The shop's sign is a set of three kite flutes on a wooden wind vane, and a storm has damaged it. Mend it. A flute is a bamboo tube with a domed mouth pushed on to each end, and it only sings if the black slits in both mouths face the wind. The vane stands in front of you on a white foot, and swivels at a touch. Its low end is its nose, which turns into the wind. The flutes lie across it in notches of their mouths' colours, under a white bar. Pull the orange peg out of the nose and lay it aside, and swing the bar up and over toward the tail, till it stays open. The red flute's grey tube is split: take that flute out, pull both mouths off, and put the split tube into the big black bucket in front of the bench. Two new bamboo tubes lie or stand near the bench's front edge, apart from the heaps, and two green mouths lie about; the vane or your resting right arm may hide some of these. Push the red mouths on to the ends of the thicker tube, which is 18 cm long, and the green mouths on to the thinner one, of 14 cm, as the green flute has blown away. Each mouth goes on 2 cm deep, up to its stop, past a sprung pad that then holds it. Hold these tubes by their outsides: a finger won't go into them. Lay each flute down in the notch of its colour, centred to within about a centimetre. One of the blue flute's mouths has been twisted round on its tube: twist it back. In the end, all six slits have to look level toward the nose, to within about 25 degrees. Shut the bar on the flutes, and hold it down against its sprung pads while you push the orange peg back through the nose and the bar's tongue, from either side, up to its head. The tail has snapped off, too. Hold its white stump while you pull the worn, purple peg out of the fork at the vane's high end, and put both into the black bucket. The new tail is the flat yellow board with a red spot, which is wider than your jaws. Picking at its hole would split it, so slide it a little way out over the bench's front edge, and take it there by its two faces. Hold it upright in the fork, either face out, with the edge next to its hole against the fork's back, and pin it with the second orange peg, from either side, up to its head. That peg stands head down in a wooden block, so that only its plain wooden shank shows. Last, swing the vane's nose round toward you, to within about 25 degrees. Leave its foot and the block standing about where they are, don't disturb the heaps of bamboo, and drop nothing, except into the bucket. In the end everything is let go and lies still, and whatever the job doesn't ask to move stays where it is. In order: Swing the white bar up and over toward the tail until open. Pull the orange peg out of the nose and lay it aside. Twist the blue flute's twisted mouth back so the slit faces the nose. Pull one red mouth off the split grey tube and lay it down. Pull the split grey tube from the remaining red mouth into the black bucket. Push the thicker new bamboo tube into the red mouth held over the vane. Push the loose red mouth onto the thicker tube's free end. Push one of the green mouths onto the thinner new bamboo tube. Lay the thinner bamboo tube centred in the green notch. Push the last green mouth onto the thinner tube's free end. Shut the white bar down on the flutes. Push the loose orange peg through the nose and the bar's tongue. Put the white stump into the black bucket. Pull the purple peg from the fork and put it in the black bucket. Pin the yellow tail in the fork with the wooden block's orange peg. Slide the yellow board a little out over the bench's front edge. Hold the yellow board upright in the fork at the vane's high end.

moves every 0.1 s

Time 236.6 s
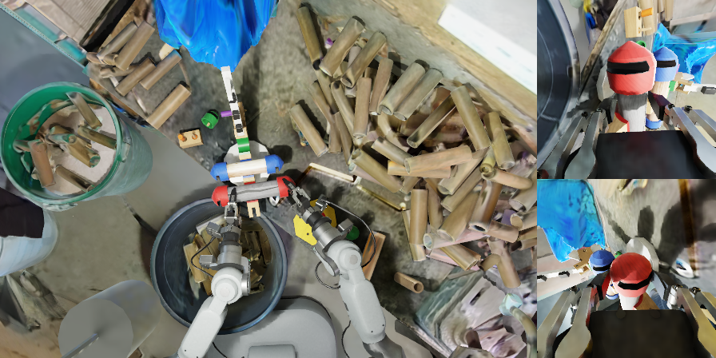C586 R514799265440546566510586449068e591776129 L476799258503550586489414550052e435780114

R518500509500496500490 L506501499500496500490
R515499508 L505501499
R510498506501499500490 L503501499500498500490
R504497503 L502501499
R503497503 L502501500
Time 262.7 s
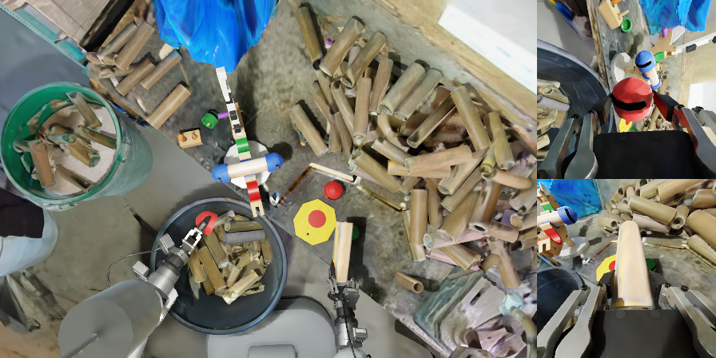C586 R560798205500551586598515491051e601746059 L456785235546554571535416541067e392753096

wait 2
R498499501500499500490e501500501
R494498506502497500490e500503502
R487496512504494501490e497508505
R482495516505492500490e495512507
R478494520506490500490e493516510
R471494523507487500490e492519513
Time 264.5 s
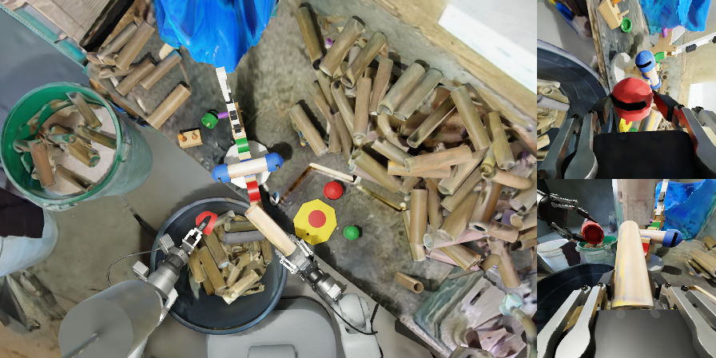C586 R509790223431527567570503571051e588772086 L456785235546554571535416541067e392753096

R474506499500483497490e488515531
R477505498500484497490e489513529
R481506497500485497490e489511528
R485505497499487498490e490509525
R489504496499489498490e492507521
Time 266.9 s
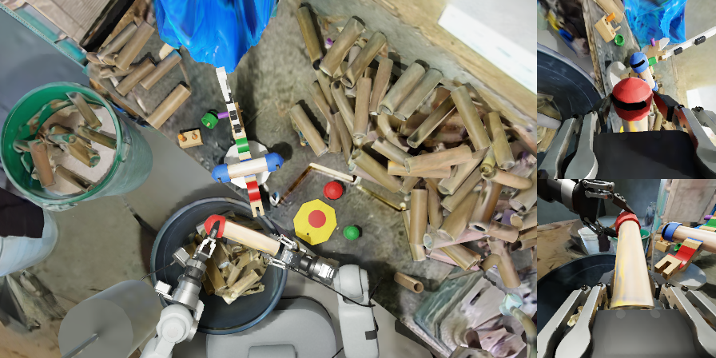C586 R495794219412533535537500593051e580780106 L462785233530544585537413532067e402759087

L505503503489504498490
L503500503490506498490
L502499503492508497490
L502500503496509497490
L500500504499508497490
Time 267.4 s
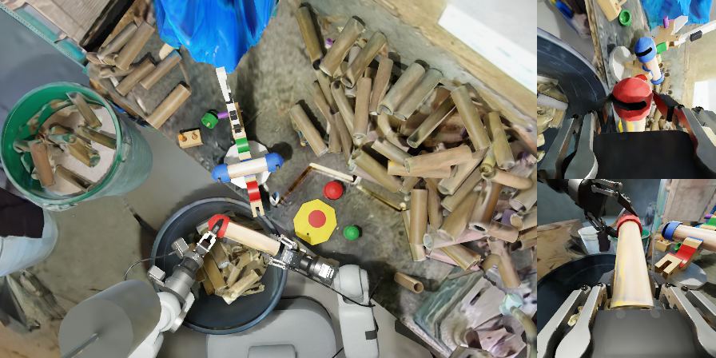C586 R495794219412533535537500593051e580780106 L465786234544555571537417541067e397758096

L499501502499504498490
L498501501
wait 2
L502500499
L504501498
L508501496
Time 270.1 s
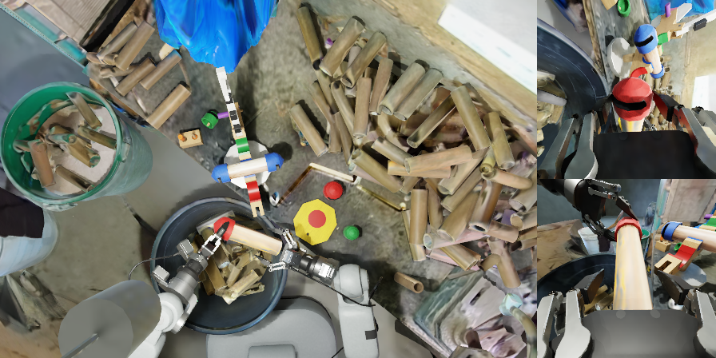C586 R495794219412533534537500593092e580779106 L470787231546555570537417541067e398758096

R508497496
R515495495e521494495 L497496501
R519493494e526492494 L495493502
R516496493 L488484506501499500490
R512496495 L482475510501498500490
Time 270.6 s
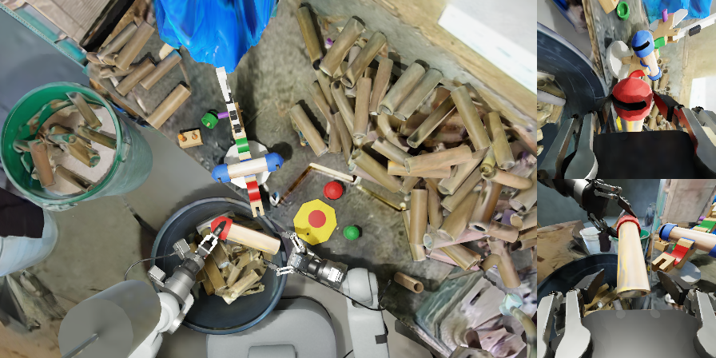C586 R501791216412533534536501593092e587777104 L467783232546554570536416541067e398759097

R507498498 L487474521501489496490
R504500500 L495477529502482493490
Re509497500 L510490531502477489490
Re510497500 L516501534502473488490
L518517530501476488490
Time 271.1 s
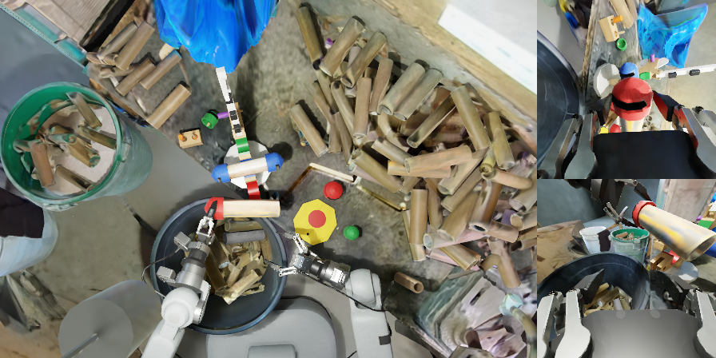C586 R503791216412533534537501593092e590776103 L465778248522546586505411546067e413771104

L514526526501481490490e556527510
L505527518500487494490
L503522512499492496490
L500511507499496498490
L501504502
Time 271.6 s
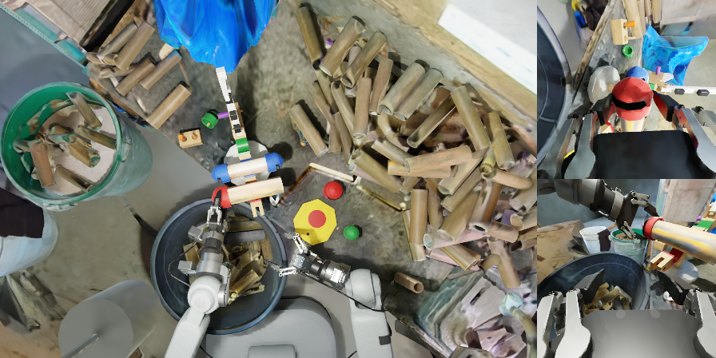C586 R503791216412533534537500593092e590776104 L467787255510544589489412545067e429778107

hold
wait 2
R500500502500501500500e500500499
R501500508500504500500e499500499
R503500515500507501500e498500499
R505500522501510502500e497501498
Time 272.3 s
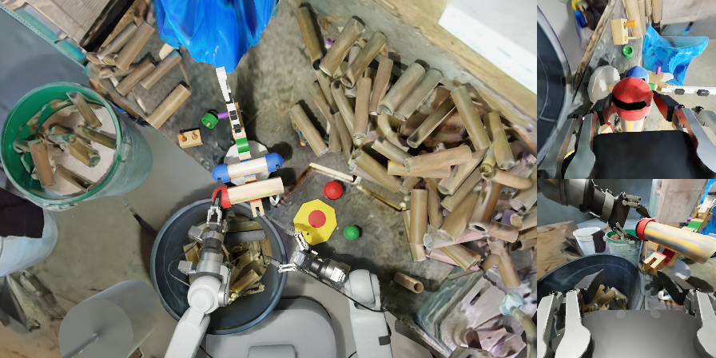C586 R503791220414533540542500591092e590776103 L467787255510544589488412545067e429778107

R508502528500513502500e495501498
R512504532499516502500e494502497
R516505535499518502500e493502497
R520508535499520502500e493502496
R526511534498521501500e493501496
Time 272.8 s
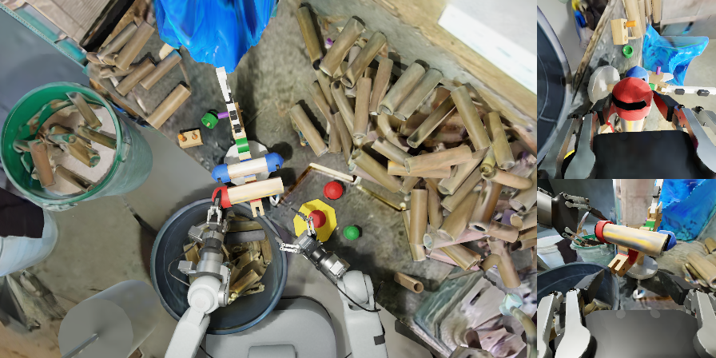C586 R512792240432530567571501571092e587777102 L467787255510544589488412545067e429778107

R530514531497522501500e493502496
R535515529497523501500e492502496
R537519524496523500500e491502496
R540521519495523500500e492502496
R540522513495522499500e492501496
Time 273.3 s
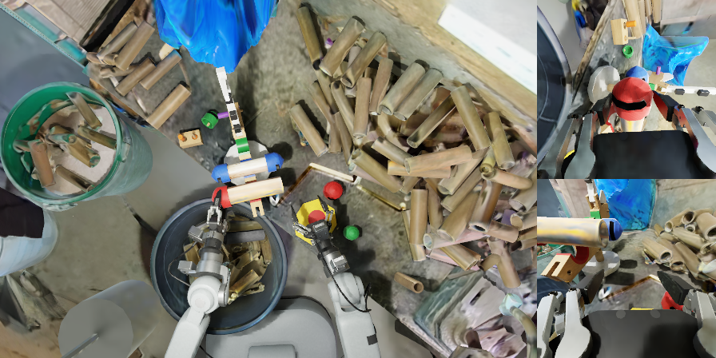C586 R533800254467534588594504534092e583778100 L467787255510544589488412545067e429778107

R540523507495521498500e492501496
R538523502495520498500e493501496
R535522498495518498500e493501497
R531521494495515498500e494501497
R527518493495513499500e495501497
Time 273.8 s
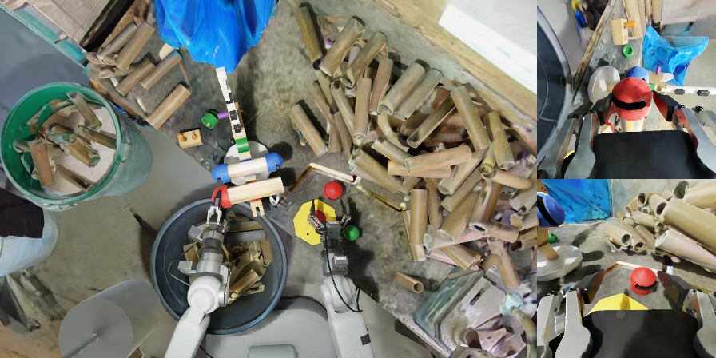C586 R552809255499542591600502501092e580778098 L467787255510544589488412545067e429778107

R522515493495511499500e495501498
R515511494497508499500e496501499
R507507496498504499500e498500499
R502505498e499500499
R500502499
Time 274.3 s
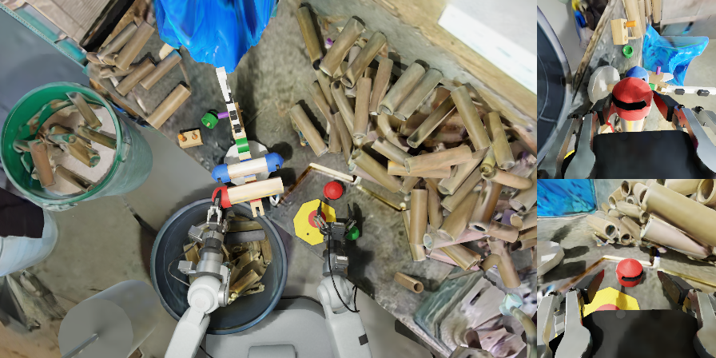C586 R558813253508545589600500491092e579778098 L467787255510544589488412545067e429778107

hold
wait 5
R500504503 L500503500
R500508505 L500506501
R501514510e513500514 L501513500
R502518514e516500519 L501518500e495498496
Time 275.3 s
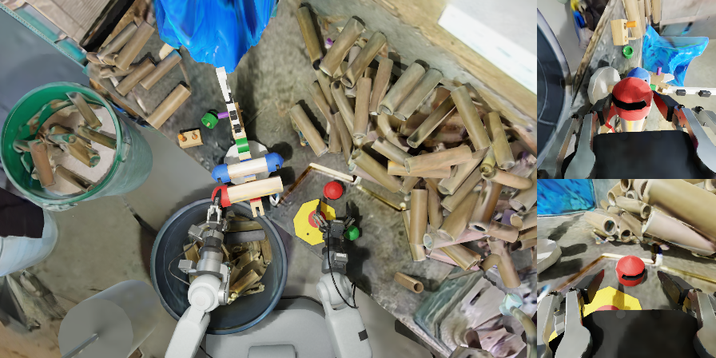C586 R558817255508546589600501490092e581779101 L467789256510544589488411545067e429778107

R503520516 L502521499e494498496
R502520516 L500520499
R501516515 L499517498
R501512513e510500518 L500516498
R500507510e513498515 L501511499
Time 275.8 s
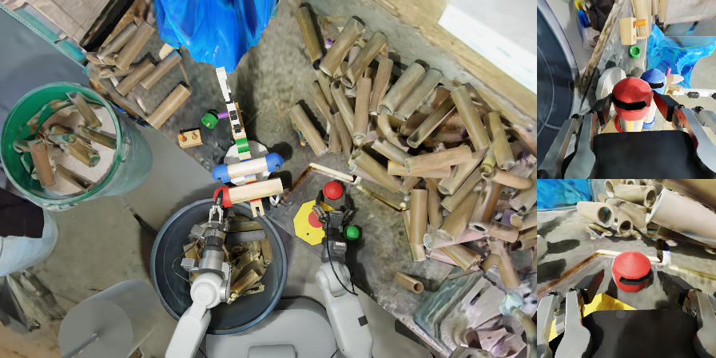C586 R559825262508546588600500490092e583779109 L467797256510544589489411545067e428777105

R501505507 L501508499
R500502504501500500460 L501505499e495498500
R501501502500500500460 L501503499e494498500
R500500501500500500460 L500502499
R500499501500500500460
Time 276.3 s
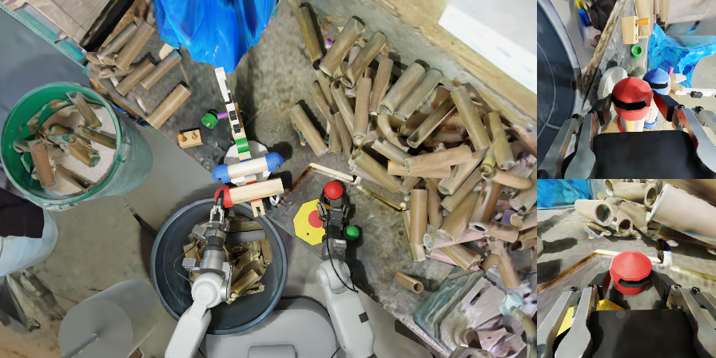C586 R559826263509546589600500490067e585779111 L467798256510544589488412545067e427777105

R500499501500500500460
R500499501500500500460
R500494501
R500488500
R500477500e511497501
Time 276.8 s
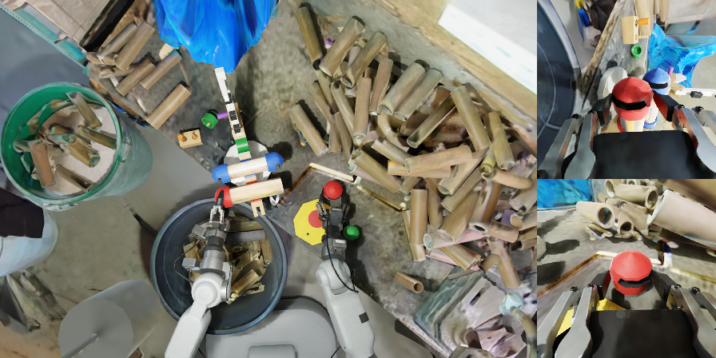C586 R559824263508546588600500490067e585779111 L467798256510544589488412545067e427777105

R501469501e513496501
R499471501
R498476502
R501487501
R502494501
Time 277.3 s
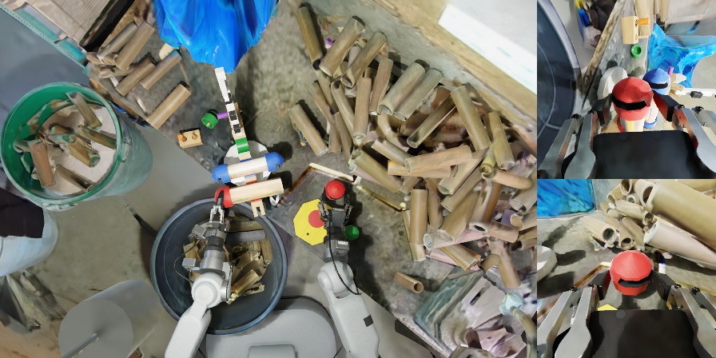C586 R558814263508546588600500491067e588778111 L467798256510544589488411545067e427777105

R502498500
R502498500
R502498501
R501499501
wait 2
R500499502500500501490e501500501
R500497507500501505490e500501506
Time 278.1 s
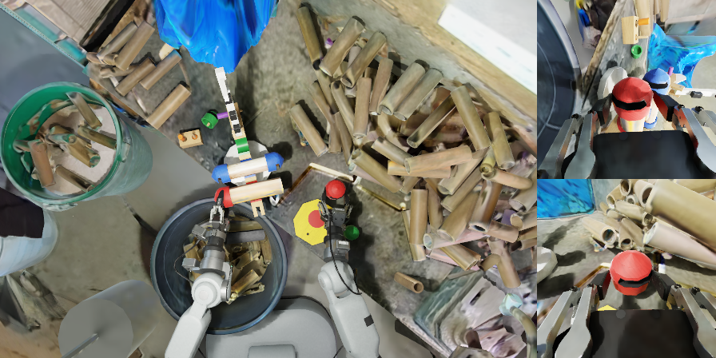C586 R558814264508546588600502490067e588778112 L467798255510544589488412545067e427777105

R500494513499503510490e498501512
R498489520499505515490e496502519
R494484525499505519490e494502523
R490480527499504521490e494502526
R488475528499503522490e494501528
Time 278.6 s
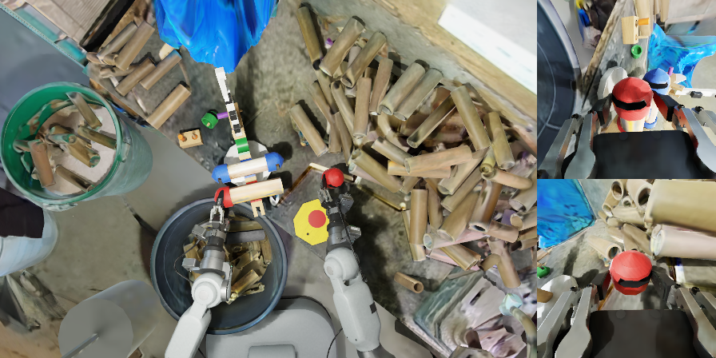C586 R555807274498551586593533483067e586778122 L467798255510544589488412545067e427777105

R485471529499502523490e493500529
R483469527499502522490e493499529
R482468524499501520490e494498526
R482471520500499517490e495498522
R487475516501499513490e496498517
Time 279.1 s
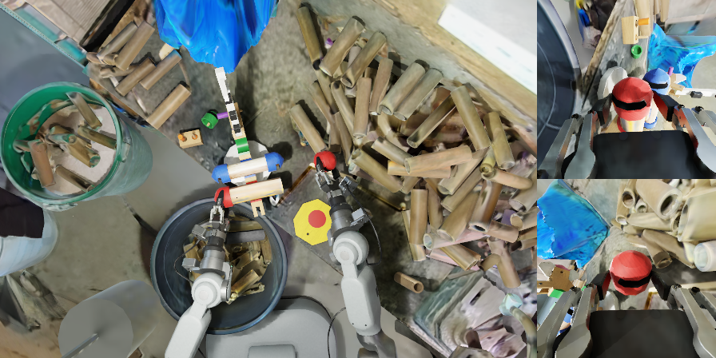C586 R546794285482550585576562480067e584778134 L467798255510544589488412545067e427777105

R492486509500500508490e497499510
R496494504e498499504
R499499501
hold
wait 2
R498503499499499501490e500500499
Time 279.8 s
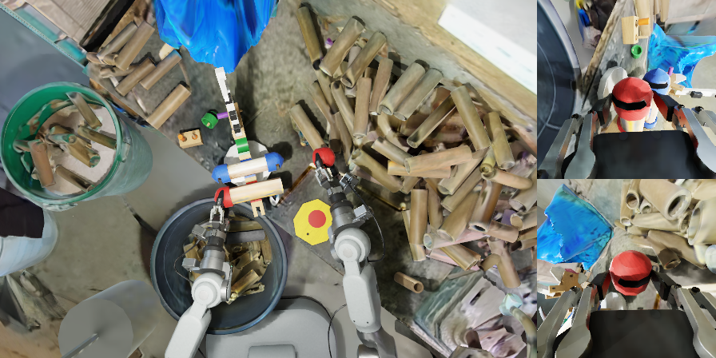C586 R544790287478549585572567480067e583778136 L467798255510544589488412545067e427777105

R493507495497499505490e499501498
R487513491495499511490e498502496
R482517486492499516490e497502493
R479520482490498519490e496503492
R476517480490498521490e496503491
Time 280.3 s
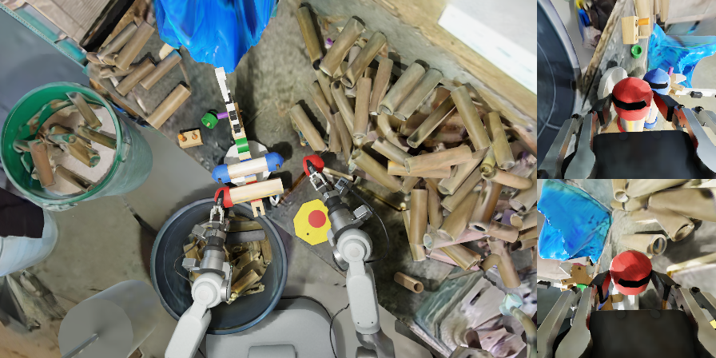C586 R536795281464551578556579474067e582778134 L467798255510544589488412545067e427777105

R475515479489498523490e496503490
R475510479489498523490e495503491
R478505480491498522490e495503491
R480501482492498520490e496502491
R484499485493498517490e496502493
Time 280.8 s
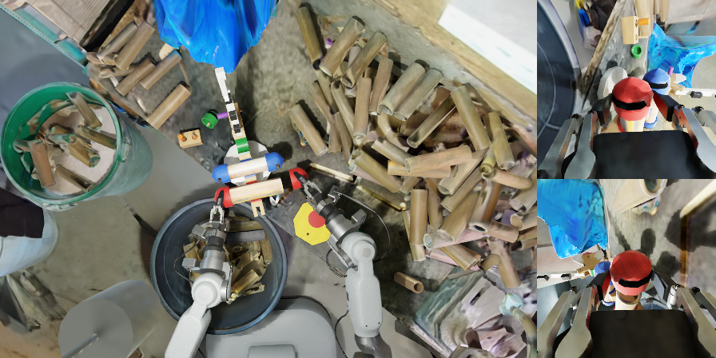C586 R523798270439544566519589459067e580780129 L467798255510544589488412545067e427777105

R489497489495499513490e497501494
R494498494497500508490e498501496
R498502497499500503490e499500498
hold
hold
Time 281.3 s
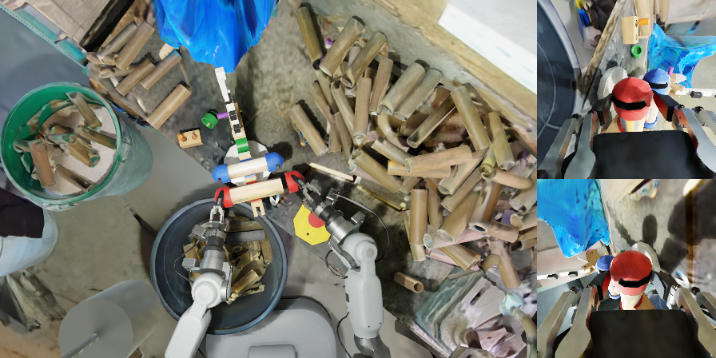C586 R520798268434540564511589456067e579780128 L467798255510544589488412545067e427777105

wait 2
R499500497497506497490
R498500493495513495490
R490494489495515494490e496502486
R488495487494516493490e501500492
R486495491497508495490
